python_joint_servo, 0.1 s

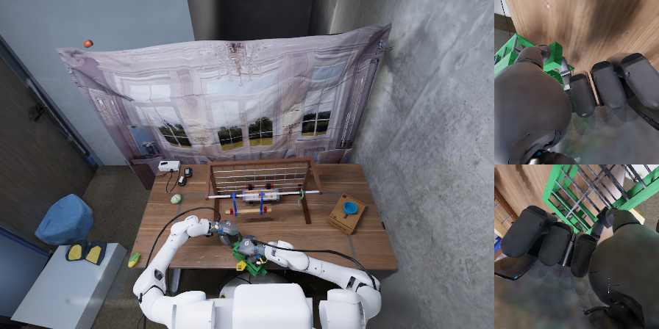R joints -35 -47 -58 -144 -57 -9 55, 300 71 150, 7 -6 -100, -68 -73 0, 8, tips -44 -157 227, -45 -173 228, -17 -147 130, 6 -146 128, 25 -145 122. L joints 36 53 35 -89 20 -47 -38, 384 130 79, -30 -7 -95, 72 -67 -18, 13, tips -74 154 216, -75 174 217, -37 148 124, -17 150 124, 3 154 118. Camera -89 39 1346, 63 2 -77, 0 -100 -3
right.servo_j([-0.613, -0.815, -1.018, -2.521, -0.995, -0.150, 0.963])
right.gripper.move(0.008)
right.move_thumb(-0.044, -0.157, 0.227)
right.move_index(-0.045, -0.173, 0.228)
right.move_middle(-0.017, -0.147, 0.130)
right.move_ring(0.006, -0.146, 0.128)
right.move_little(0.025, -0.145, 0.122)
left.servo_j([0.637, 0.930, 0.612, -1.546, 0.350, -0.819, -0.664])
left.gripper.move(0.013)
left.move_thumb(-0.074, 0.154, 0.216)
left.move_index(-0.075, 0.174, 0.217)
left.move_middle(-0.037, 0.148, 0.124)
left.move_ring(-0.017, 0.150, 0.124)
left.move_little(0.003, 0.154, 0.118)

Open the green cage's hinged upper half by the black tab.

right.gripper.move(0.000)
left.servo_j([0.637, 0.930, 0.612, -1.548, 0.351, -0.817, -0.664])
left.gripper.move(0.000)
